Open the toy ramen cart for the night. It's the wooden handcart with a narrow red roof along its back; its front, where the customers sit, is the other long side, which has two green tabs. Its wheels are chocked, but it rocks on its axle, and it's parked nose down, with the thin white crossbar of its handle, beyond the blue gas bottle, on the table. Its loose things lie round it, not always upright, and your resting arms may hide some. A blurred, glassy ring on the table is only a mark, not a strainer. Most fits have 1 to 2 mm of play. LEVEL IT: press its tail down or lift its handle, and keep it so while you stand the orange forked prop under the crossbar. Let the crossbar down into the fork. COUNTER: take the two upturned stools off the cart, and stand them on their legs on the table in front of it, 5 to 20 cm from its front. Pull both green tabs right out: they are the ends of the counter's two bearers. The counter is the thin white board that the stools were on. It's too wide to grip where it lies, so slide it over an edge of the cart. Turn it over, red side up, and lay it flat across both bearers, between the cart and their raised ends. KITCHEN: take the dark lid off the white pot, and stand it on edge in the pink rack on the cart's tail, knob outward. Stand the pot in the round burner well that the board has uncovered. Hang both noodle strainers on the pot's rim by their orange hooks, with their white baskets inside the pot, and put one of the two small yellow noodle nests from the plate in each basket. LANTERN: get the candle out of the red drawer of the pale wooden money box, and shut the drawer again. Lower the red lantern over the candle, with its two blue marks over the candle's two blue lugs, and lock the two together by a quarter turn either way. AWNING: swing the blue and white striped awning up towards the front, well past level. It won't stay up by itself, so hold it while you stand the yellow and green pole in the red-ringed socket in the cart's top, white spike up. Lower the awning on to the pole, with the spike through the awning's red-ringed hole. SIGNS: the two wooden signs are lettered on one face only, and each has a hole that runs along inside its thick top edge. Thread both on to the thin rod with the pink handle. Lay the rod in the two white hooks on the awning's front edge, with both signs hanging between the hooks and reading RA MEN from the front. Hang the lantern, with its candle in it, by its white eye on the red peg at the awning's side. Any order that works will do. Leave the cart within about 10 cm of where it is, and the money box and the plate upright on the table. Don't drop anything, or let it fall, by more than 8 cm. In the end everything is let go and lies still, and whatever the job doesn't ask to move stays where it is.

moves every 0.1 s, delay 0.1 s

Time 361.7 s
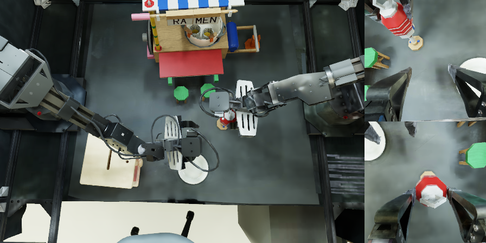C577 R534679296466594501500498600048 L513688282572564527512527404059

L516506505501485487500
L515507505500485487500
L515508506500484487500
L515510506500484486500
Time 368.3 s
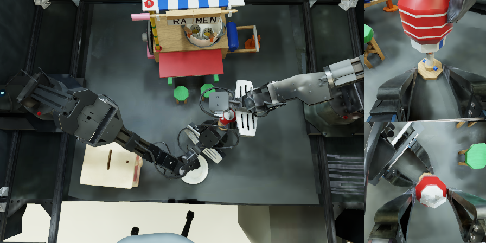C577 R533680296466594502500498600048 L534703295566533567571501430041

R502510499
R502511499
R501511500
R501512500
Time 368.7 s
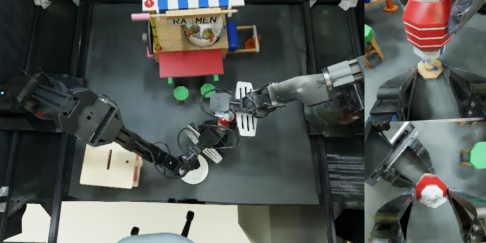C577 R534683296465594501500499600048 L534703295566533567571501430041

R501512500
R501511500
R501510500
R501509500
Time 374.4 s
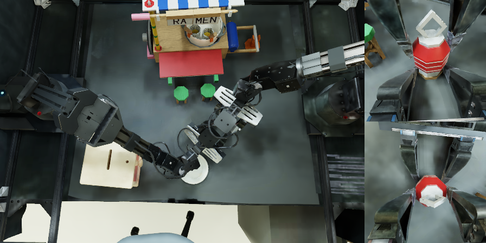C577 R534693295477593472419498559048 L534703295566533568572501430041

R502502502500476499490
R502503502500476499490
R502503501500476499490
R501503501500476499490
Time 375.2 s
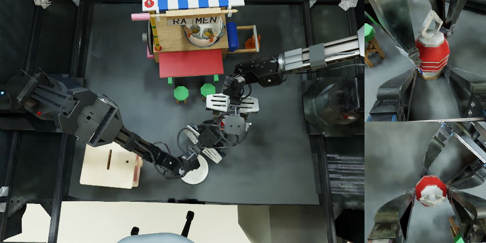C577 R535693295498593464400498500048 L534703295566534568572501430041

R501502502501493499490
R501502503
R501502503
R501502503
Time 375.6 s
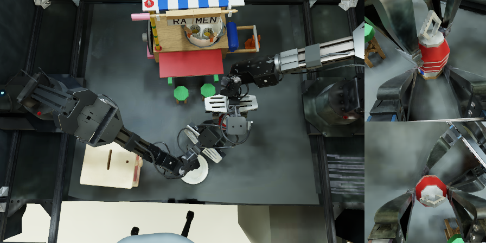C577 R535693295500593464400499496048 L534703295566534568572501430041

R501502502
R501503502
R501502502
R501503503
R501503503
R501502502
R501502502
R501502503
R501502502 L501500500500500501516
R501502502 L501500500500500501516
R501503503 L501501499500501501511
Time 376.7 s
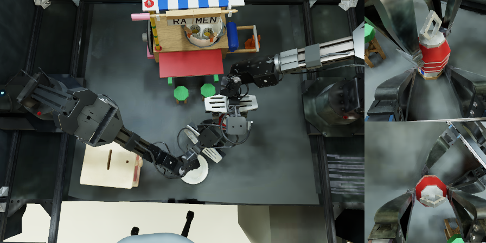C577 R535693295500593464400499495047 L534703296565534568572501431054

R501502503 L501501496
R501502502 L501500496
R501502503 L501500496
R501502503 L502500496
R501502503 L501501495
R501502503 L501501496
R501502502 L501501495
R501502503 L501501496
R501502503 L501501495
R501502502 L501501496
R501502502 L501501495
R501502503 L501501495
R501502503 L501501496
R501502502 L501501496
R501502502 L501501496
R501502503 L501501496
R501502503 L501501495
R501502502 L494497489
R501502502 L488494483
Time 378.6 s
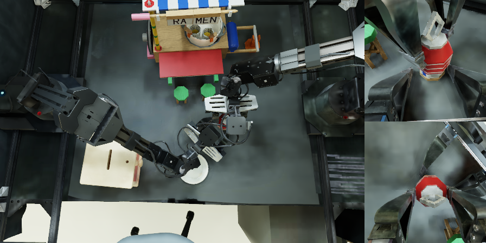C577 R535693295500593464400499495047 L534703297565534568572501431056

R501502502 L483491476
R502502502 L481488470
R502495502 L481475471
R502488502 L483462475501502497500
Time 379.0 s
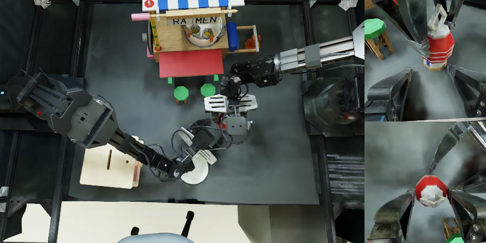C577 R535693296500594465400498495047 L526703293563536569573504432056

R502484501 L486452480501502496500
R499477500 L489447484502501495500
R496472500 L490446486502501494500
R495471499499501503490 L490448487502501494500
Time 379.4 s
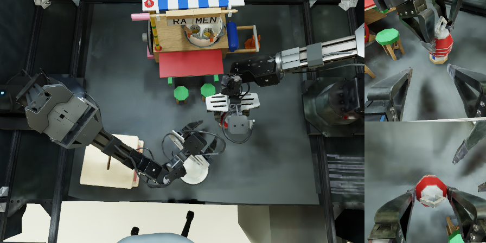C577 R536690296504594466400502493047 L521691290562533571574504433056

R504460507499508502490 L489441487503501494500
R513448515499515502490 L487435487504500493500
R519442523499519503490 L487429488505500492500
R524445526499521502490 L487428488506499491500
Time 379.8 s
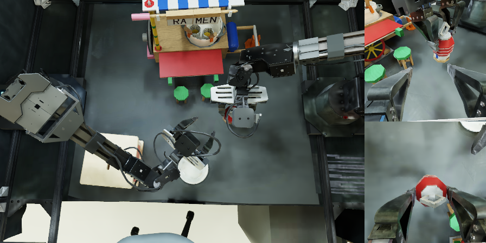C577 R540676301498594466400500507047 L516673290562527574576504435056

R524449528499521501490 L488427489507499491500
R524452528499521501490 L489427490507498490500
R522457529499521501490 L492424488507498489500
R521460529499521501490 L493423488508498487500
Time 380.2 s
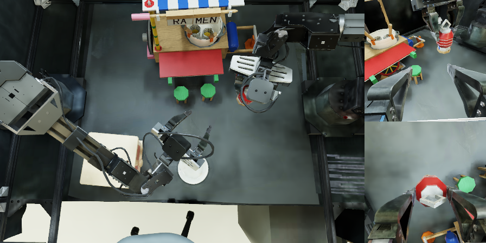C577 R548660311488594468405500533047 L512654290560516579579506439056

R518465529499521501490 L496443488505500490500
R515467529499520501490 L498465489502501493500
R508475521500514502490 L500478490500502495500
R506478522500515502490 L501482490499502495500
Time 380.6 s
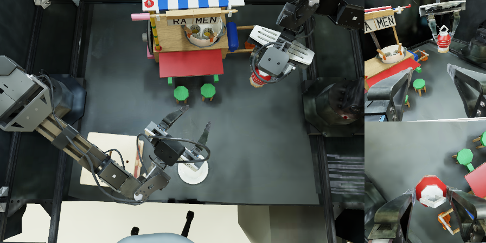C577 R553651320483594470415501552047 L511644289559509580580506441056

R506476526500517502490 L501482490499502495500
R507475532500521502490 L501482490499502495500
R507476534500522502490 L501486492499502496500
R505479533500521502490 L501492495
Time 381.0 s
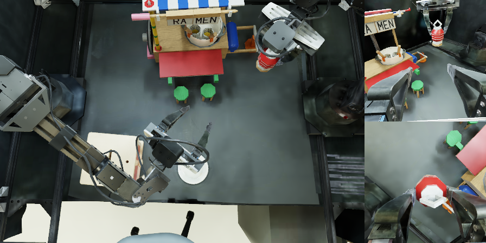C577 R557645331476594476430500572047 L511640287560508580580502440056

R503481533500521502490 L501496498
R501483533500521502490
R499485533500521502490
R497488532500521502490
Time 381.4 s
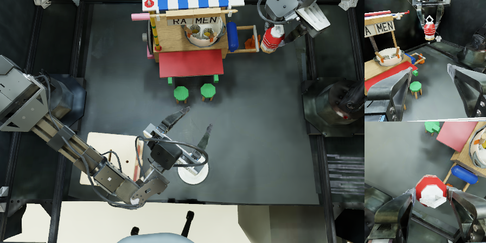C577 R558641341471594483448500586047 L511639287560507579579501439056

R495490531500521502490
R492490529500521502490
R491489527500520502490
R492490518500513502490
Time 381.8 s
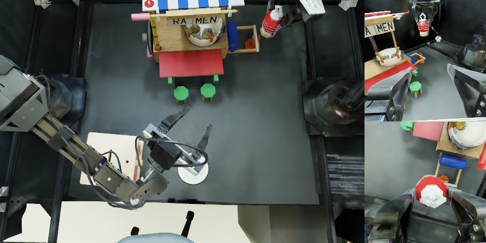C577 R557638353467594491475500597047 L511639286561507579579501439056

R490489513501511502490
R489487510501511502490
R488486509501510502490
R488487506500508502490
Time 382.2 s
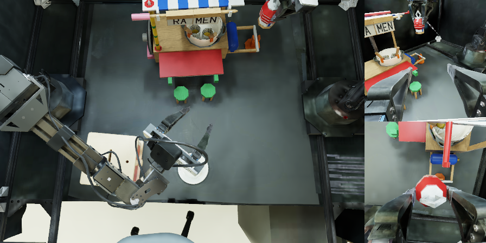C577 R555636357467594497490500599047 L511639286561507579579501439056

R490490503500505502490
R490492501500502502490
R489493499
R488494498
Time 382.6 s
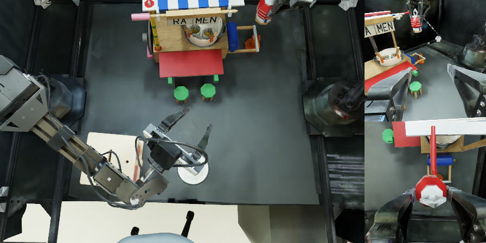C577 R553635358467594498494500600047 L511639286561507579579501439056

R487494498
R490494499
R494494499
R495493499
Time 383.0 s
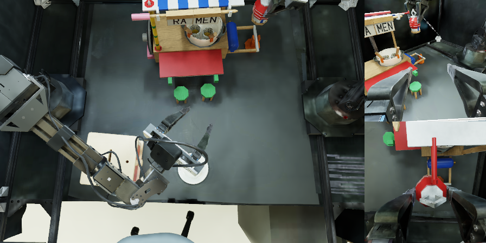C577 R551635358467594498494500600047 L511639286561507579579501439056

R495494499
R495494499
R496494499
R496496499
R498497499
